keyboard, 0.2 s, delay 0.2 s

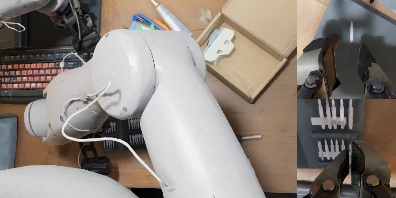R -322 834 84, 0 100 -1, -99 0 -11, 2. L -374 800 360, 1 100 0, -88 1 -47, 17. Camera 854, -22 96 18, 97 23 0

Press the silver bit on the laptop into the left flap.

R> f2 x2
